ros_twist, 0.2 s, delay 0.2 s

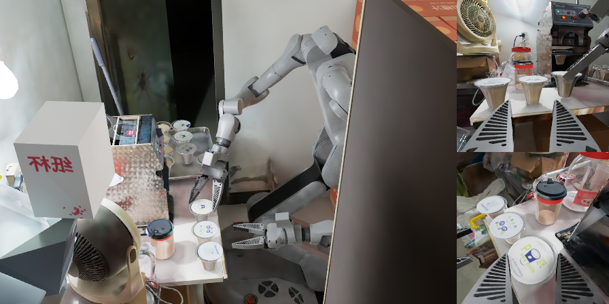R 471 168 94, 38 57 -73, 84 -55 0, 92. L 356 310 52, 98 -17 -11, -17 -99 0, 81. Camera 521 1568 1298, -9 -82 -56, -99 11 0

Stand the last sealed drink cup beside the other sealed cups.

right_twist: {linear: {x: 0.000, y: -0.001, z: -0.006}, angular: {x: 0.00, y: 0.00, z: 0.00}}
right_gripper: {position: 0.090}
left_twist: {linear: {x: 0.000, y: 0.000, z: 0.000}, angular: {x: 0.00, y: 0.00, z: 0.00}}
left_gripper: {position: 0.083}
